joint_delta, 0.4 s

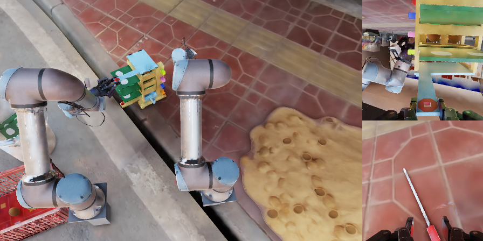R joints 87 -43 92 -168 -106 -133, 779 -283 325, 45 -30 -85, -76 -62 -19, 46. L joints 85 -46 111 -90 -215 158, 628 155 431, 44 -87 25, 90 44 -3, 33. Camera -335 -2 1546, 51 -13 -85, -14 -99 6

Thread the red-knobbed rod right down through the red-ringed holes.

R514625515312495224501 L500504498495503509467
